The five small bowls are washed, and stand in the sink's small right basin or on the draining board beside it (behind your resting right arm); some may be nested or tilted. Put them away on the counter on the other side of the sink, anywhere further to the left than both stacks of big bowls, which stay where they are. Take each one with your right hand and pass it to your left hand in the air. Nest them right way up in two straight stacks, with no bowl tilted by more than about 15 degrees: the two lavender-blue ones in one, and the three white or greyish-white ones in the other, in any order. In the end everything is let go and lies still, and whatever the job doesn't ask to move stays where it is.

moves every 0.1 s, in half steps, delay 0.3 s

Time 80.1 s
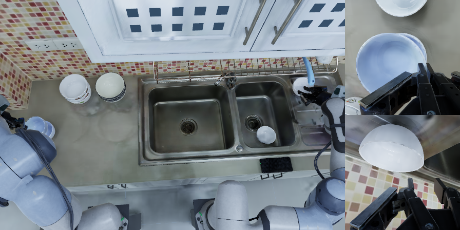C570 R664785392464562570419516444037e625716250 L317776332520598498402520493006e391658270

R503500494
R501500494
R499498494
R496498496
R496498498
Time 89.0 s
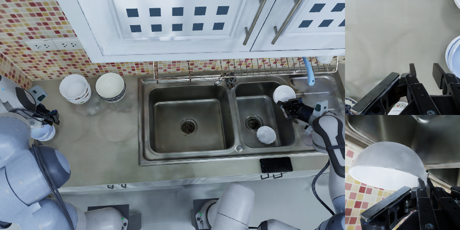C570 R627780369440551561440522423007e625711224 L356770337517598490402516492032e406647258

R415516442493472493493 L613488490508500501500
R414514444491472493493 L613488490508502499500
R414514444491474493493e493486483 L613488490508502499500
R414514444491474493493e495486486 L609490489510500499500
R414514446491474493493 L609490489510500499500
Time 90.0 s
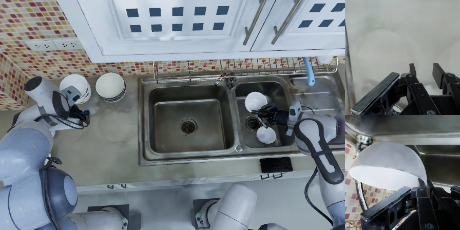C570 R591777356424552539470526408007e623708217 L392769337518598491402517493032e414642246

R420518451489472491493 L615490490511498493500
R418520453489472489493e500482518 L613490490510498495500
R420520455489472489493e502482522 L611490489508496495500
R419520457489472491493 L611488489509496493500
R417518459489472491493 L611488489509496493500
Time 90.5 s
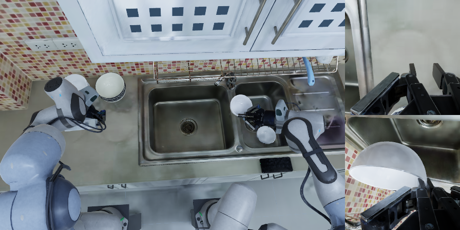C570 R574776350419553527486527405007e623707218 L410769337518598492402518493032e417641243

R421518459489472491493 L607488489511498493500
R421518459489472491493 L607490487510498495500
R421520459489472489493 L608490485508498495500
R423520459489472489493 L606488485508496495500
R423520459489472487493 L605488487509496493500
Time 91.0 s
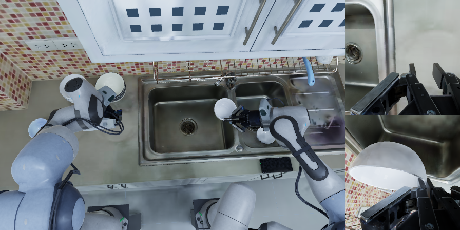C570 R556774344417554512504528404007e624706221 L429769338520598493402519493032e419641242

R423520459489472487493 L604488487509496493500
R425522459487474487493 L602490487509496493500
R425522459487474487493 L602492487508496495500
R427522462487474485493 L601494489506496495500
R429520462487474485493 L601496489506498495500
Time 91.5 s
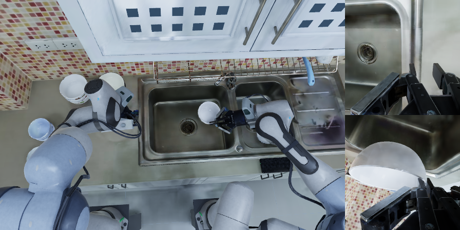C570 R538772338417555498522529407007e625705228 L447769338521598495402521493032e422641242

R429520464487474485493e496486574 L601498493506498495500
R433520466487476485493e494488574 L597500496504496494500
R456522474487484485493 L574502500504496494500
R464522479489486485493 L566504504504496494500
R473522482489488485493 L558504505503498494500
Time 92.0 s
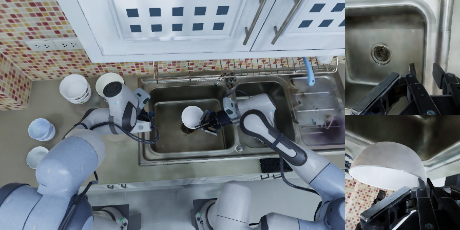C570 R521771332419557483539529412007e625704239 L465768337522598497403521493032e425641241

R477522482489490487493 L556504505503498494500
R479522482489492487493 L554504505503498494500
R487522485489494487493 L546504504503496494500
R491522487489496487493 L542504504503496494500
R495522490489496485493 L538504503503496494500
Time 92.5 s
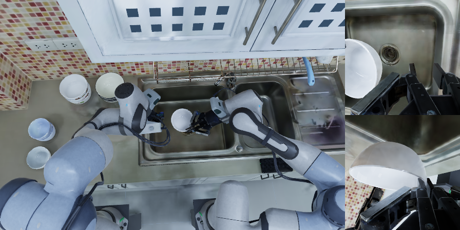C570 R511771329422558475548529417007e624704247 L474767336522597497403522493032e427641242

R495522490489496485493 L536504501503498494500
R495522492489496485493 L538504501503498494500
R495524490489496485493 L538504501503498494500
R499524492489498485493 L534504501504496494500
R504524494489500487493 L530504503504496494500
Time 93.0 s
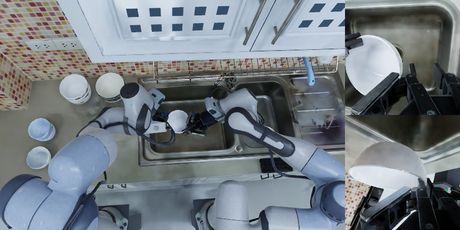C570 R506770327424558472552529419007e623704250 L479767337523597497403523493032e428642244

R504522494489500487493 L528502500504498494500
R504522494489500489493 L528502500503498494500
R503520494489500489493 L528502498503498494500
R503520494489500489493 L528502498503498494500
R502520496491500491493 L524502498
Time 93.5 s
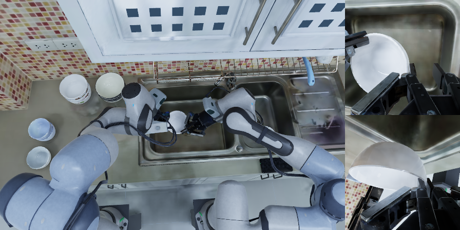C570 R505771327425559471553528420007e623703252 L480768337523597498403523493032e428642244

R506518503493500491493 L512504499
R511514507497500494493 L498502502
R515510509 L490500503
R511504507 L490500501
R508502503 L490498501
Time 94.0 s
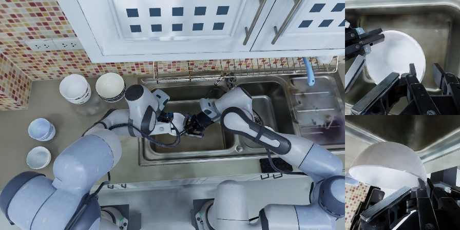C570 R504772325427561468555523419007e622703254 L485768337526597499404525492032e429642245

L490498501
L492498501
L494498499
R498496498 L496498498
R498496498
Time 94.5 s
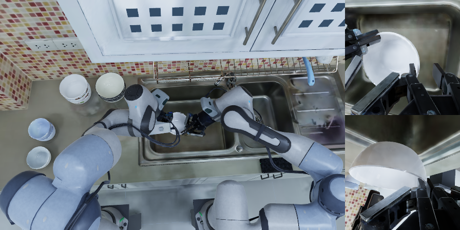C570 R506774326429562468555521419007e622702255 L484768337526597499404525492032e429642245

R498496498
R498496498
R498496498
R498496498
R498496498
R498496498
R498496498
R498496498
R496496498
R496496498
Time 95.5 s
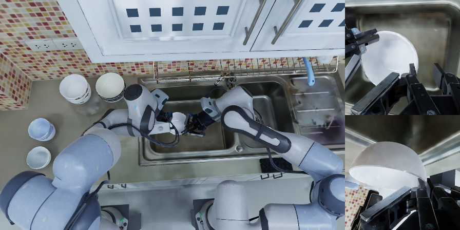C570 R506774326428562468555521419007e622702255 L484768337526597499404525492032e429642245

R498498498 L502500496502500504500
R500500500 L504500498505500506500
L510504497509500513500
L518508498513500517500
L526524500513498513500
L530538501511496509500
L526546502508496505500
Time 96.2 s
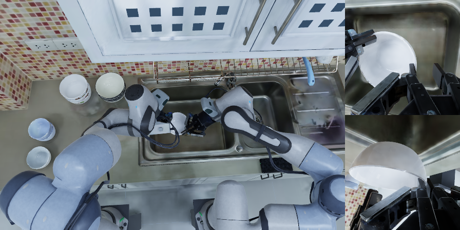C570 R506774326428562468555522419007e622702254 L483769337522597500403522494032e429642245

L522550506504496504500
L519544510502496502500
L519536514
L521526514504496502468
L521518514504496502468
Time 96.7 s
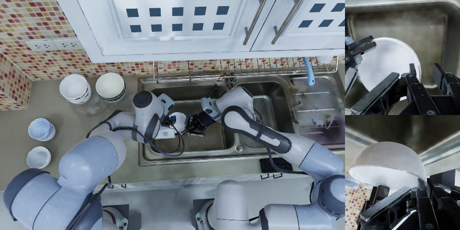C570 R506773326428562468555522419007e622702254 L485773336518598504402518496032e430642246

L521512512504496502469
R504502502 L509516513502494502486
R504502504 L505516512502496502490
R504502504 L505516512502496502490
R504502504 L505516512502498502490
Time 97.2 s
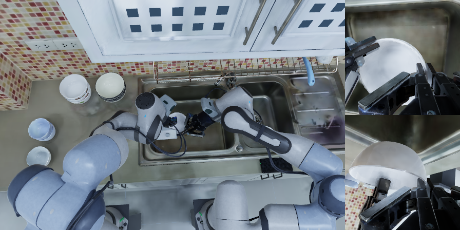C570 R506773326428561468555522419007e622703254 L487774336518598504402518496010e431643248

R504500504 L505514512
L503512510
R498496500 L499510506
R496494498 L498508504
R494494496500498500525 L496508502
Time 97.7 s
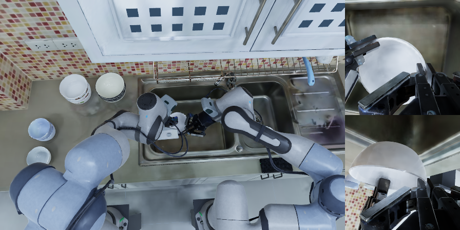C570 R507774327428562468554522419007e622703254 L488775337517598505402518494010e432643249

R494494496500498500525 L496508502
R494494496500498500525 L496508502
R496496502500502502513 L498506498498500500493
L504496500500500498493
R498504498 L504488502502500498493
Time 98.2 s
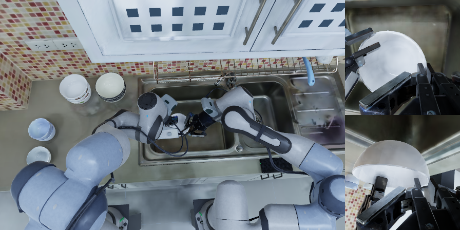C570 R507774326428562468555522419025e622703254 L488776338517598506402517494007e432644250

R498504498 L504484502
R498504500 L504486500
R498504500 L502488498
L500490496
L501492494
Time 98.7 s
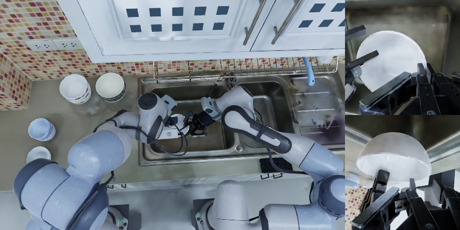C570 R506773326428562468555522419032e622702254 L488778338517598505402517494007e432644251

R506486503 L501500492
R514470505 L501510492
R527446508 L501518492
R541426512 L503526492
R567432514501500490500 L487524489
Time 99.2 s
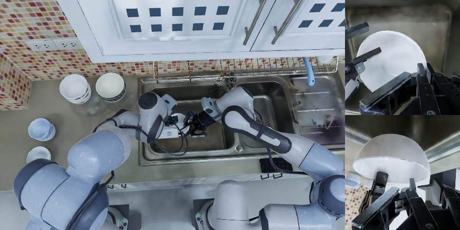C570 R506773326427561468554522419032e622702254 L488777338517598506402517494007e432644251

R587448517501502484500 L473520486
R599478519500506478500 L445516481
R605502519498508476500 L421508479
R607518517498508472500 L404500476
R609530519499508468500 L396492471500500498493
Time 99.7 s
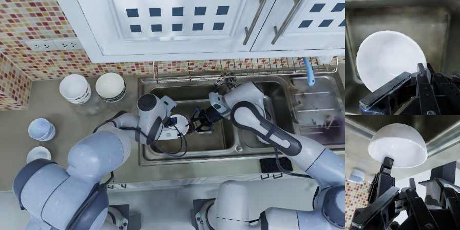C570 R514763329427562471552523418032e623700247 L486779337517598505402517494007e432644251

R611538520501506464500 L394486467
R611542522501506462500 L399486463
R613546520501506460500 L399486459
R615550520499506460500 L401486459
R615550520499506462500 L403486458
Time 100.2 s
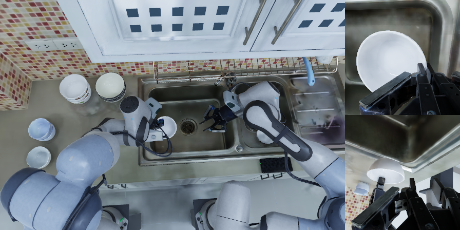C570 R530765332431568476547518414032e623696239 L470780335517598505402518493007e428642247

R617552520499506462505e484460503 L403486460496502498493
R617550520499506462505 L403486460
R617548520499508464505 L405486460
R617546520497508464500 L407486462
R617546520497510464500 L407488460
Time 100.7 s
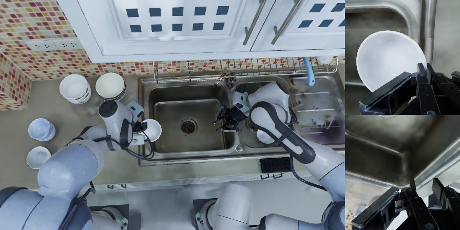C570 R547772335441579482544513411034e621691236 L452778330517598505402517493007e424640238

R617546522499510462500 L407488460
R616546524499510462500 L407488460
R616544526499510462500 L405486462
R618542526499510462500 L405486462498504500493
R618542528499510462500 L405486462
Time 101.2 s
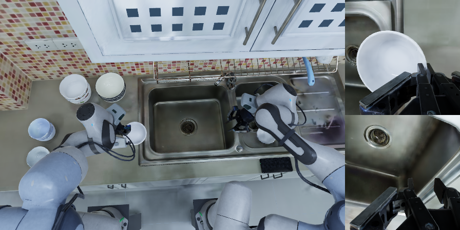C570 R563781337451586485540507409037e620688235 L435777326518598504402518493007e420640232

R616544530499510462500 L405488462
R614544532499510462500 L405488462498504498493
R614544532499508462500 L405488462
R614544534499508460500 L405488462
R614542534499508460500 L407488464
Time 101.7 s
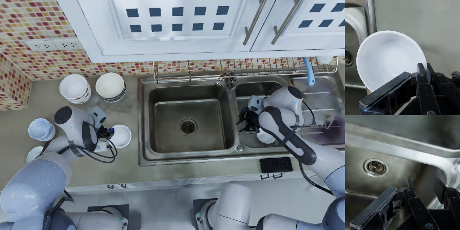C570 R580790339463592489533502406037e618686236 L417776322518598504402518493007e418640226

R612546534499510460500e492490545 L409486466
R612548534499510460500e494494548 L408486468498502500493
R608548533499510462500 L406484470
R605550535499508464500 L404484472
R605552539499508464500 L404484472496504500493
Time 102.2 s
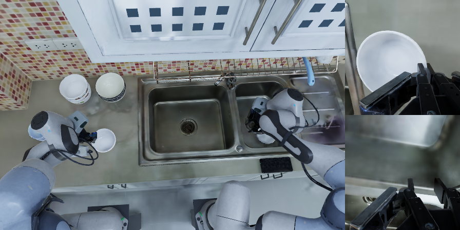C570 R595801342477597491527497404037e618685241 L399775316519598504402519492007e416640223

R605552541499508462500 L404486472496504500493
R603552545499510464500 L402490474496504500493
R600552549499510464500 L400494473496504500493
R600552553499508466500 L398498473494504499493
R595554560499508466500 L394504473492504499493
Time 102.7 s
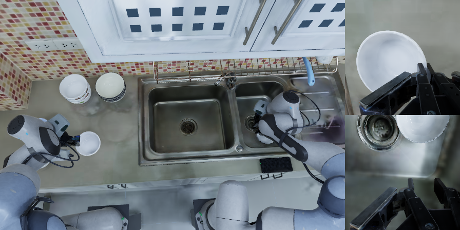C570 R609813344492599491519493402037e619688248 L382772312519598504402519492007e414640222

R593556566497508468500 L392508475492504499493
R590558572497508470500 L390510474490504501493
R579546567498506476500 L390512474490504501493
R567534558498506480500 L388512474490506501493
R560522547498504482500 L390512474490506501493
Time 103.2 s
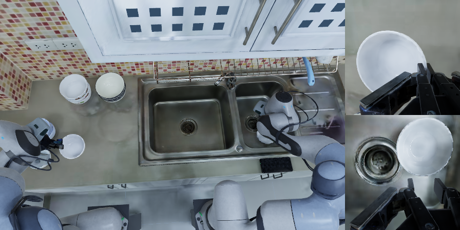C570 R621826348506599488512487402037e618693258 L366769308520598506402521492007e412640223

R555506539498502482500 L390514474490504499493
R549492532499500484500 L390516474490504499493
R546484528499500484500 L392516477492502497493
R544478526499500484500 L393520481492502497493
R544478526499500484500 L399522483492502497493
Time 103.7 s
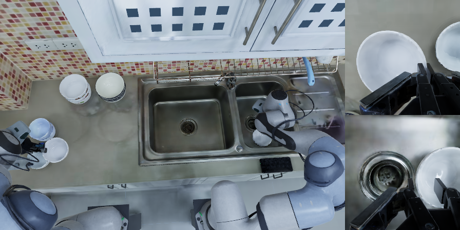C570 R625835353510598486508485402037e618701266 L348769303519598504402519493007e408641231

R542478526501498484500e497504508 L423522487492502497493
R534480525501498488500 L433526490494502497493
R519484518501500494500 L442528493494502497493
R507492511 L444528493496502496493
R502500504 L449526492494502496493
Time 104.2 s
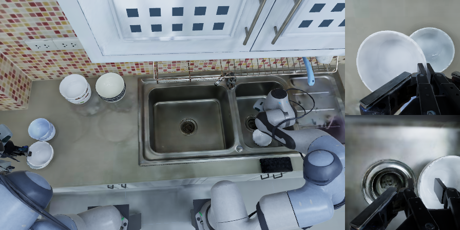C570 R629834355515598485508484402037e618701267 L332770299519598502402519493007e403643240

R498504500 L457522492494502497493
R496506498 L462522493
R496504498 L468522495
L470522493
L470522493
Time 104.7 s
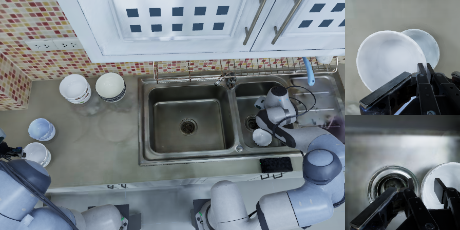C570 R631832357517597485507484402037e618702268 L324772299519598501402519492007e400645247

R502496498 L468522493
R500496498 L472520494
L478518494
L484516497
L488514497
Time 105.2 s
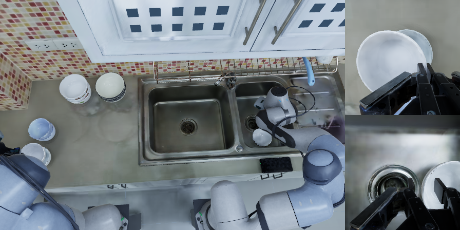C570 R631833357516598485507484402037e618702268 L321774298519598501402519492007e398646250

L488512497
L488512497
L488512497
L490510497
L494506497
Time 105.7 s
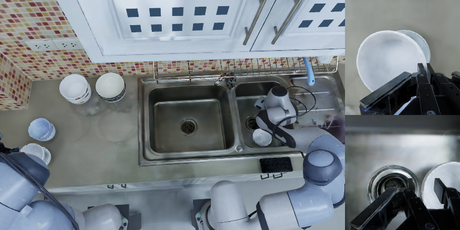C570 R631832357516598486507484401037e618702268 L320775298519598501402519493007e397647251

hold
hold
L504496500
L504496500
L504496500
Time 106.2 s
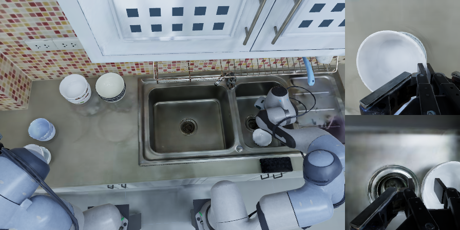C570 R631833357516598486507484401037e618702268 L318777298520598499402520493007e396648254

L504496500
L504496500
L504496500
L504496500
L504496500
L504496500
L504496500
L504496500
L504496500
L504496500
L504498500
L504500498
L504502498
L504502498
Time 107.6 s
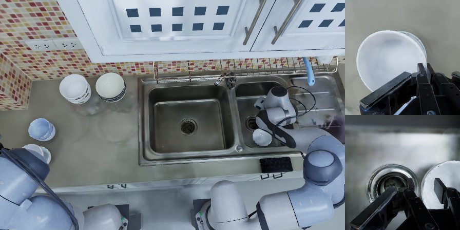C570 R630833357516598486507484401037e618702267 L318776298520598499402520493007e396648254

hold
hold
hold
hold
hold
